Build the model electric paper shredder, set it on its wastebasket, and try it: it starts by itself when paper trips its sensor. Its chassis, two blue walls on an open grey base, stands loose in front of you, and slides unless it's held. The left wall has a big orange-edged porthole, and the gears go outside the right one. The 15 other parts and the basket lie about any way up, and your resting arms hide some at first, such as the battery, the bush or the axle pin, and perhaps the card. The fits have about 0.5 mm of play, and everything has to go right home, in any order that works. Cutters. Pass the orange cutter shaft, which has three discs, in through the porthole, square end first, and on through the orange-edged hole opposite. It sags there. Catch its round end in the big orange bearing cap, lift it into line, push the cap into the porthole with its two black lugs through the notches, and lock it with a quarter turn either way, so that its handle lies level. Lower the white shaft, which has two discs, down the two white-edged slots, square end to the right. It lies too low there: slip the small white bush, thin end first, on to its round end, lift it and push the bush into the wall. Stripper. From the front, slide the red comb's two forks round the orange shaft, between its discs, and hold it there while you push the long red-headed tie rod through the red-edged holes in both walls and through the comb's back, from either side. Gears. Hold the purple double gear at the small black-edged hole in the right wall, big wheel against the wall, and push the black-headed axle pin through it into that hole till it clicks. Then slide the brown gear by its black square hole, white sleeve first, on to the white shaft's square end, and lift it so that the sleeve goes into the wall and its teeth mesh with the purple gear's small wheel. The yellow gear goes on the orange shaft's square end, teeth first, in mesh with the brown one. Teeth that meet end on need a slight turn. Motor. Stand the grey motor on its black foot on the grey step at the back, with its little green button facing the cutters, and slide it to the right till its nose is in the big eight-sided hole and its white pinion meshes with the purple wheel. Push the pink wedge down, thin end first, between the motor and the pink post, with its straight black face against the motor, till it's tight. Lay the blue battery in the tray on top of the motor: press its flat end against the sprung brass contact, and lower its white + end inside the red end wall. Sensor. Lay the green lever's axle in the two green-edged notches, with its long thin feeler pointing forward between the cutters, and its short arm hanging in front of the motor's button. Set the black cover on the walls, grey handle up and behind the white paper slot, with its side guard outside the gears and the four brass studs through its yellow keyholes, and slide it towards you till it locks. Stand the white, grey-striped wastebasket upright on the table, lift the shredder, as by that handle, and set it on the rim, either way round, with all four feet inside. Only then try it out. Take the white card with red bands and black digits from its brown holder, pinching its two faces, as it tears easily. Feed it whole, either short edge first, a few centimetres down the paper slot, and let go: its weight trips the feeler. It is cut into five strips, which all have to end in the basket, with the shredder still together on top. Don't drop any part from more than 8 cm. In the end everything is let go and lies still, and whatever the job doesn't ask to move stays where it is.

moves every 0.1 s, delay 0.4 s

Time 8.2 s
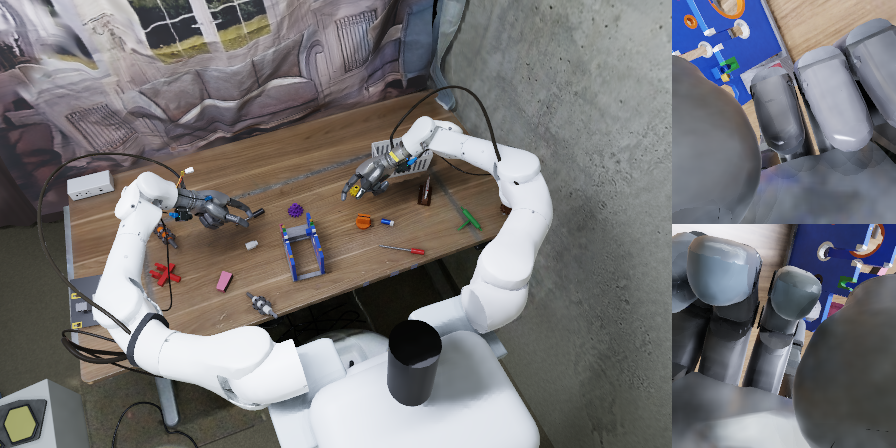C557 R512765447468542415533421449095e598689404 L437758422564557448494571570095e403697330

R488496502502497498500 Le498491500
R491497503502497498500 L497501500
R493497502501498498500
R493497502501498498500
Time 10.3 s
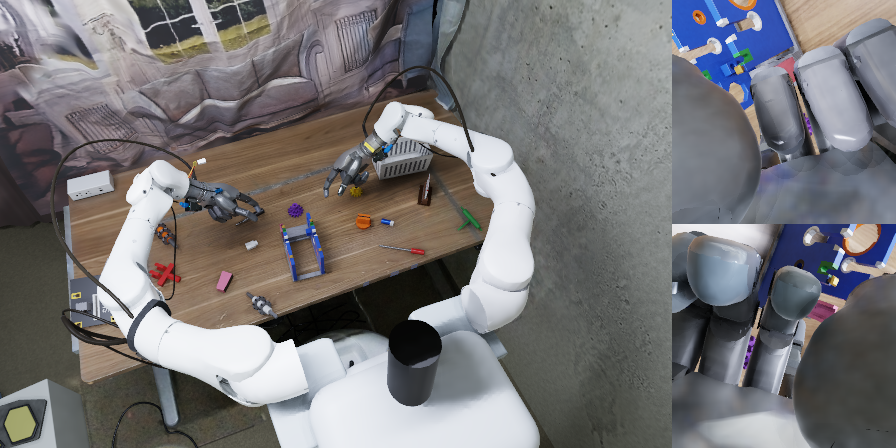C557 R501761447481549415534422448095e585686408 L440758424562557446494572569095e404692333

L477510473505505507500
L477510472505506507500
L477509472507507509500
L480508475506506508500
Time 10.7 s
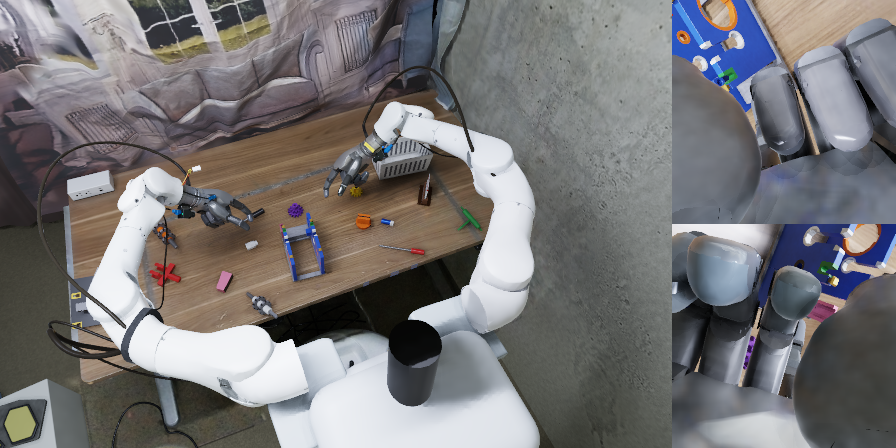C557 R501761447481549415533422448095e585686408 L432760417554566448492566575075e401691326

L481508475506506508500
L478510473508508510500
L484508478506506507500
L484507477506506507500
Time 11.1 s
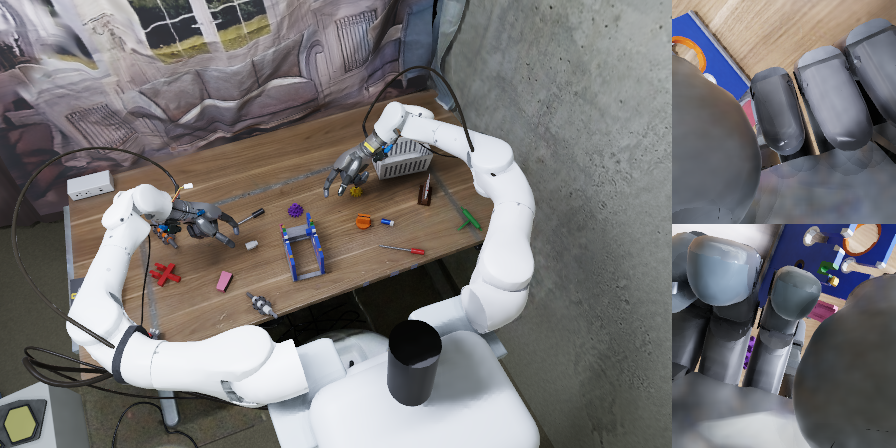C557 R501761447481549415533422448095e585686408 L423763407542576450492558581075e397690315

L480509475508508510500
L485506480505505507500
L485506479505505507500
L481508476508508510500
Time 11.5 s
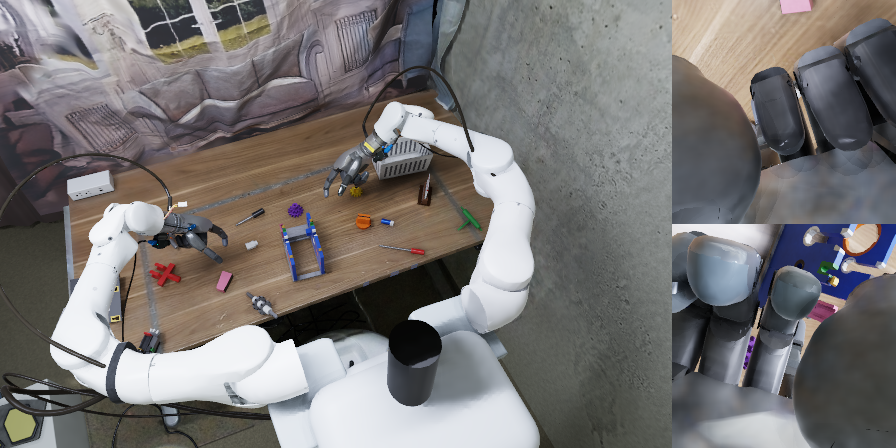C557 R501761447481549415533422448095e585686408 L416766399527585455494548587075e395688305

L487506480505506507500
L486506479505505507500
L481509480504511508500
L487506481506505507500
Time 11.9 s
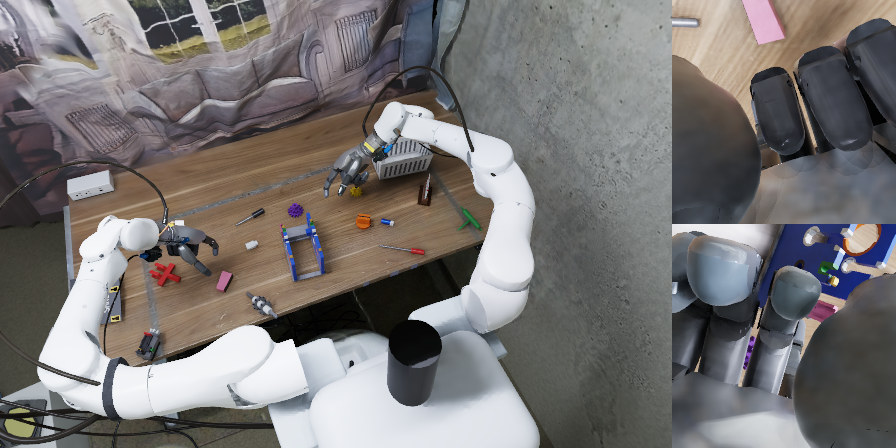C557 R501761447481549415533422448095e585686408 L408769391511592462497538592075e395686297

L486505481509503508500e514531461
L481506476514505512500e519541447
L483509471512505511500e520544446
L476514455513508514500e525554435
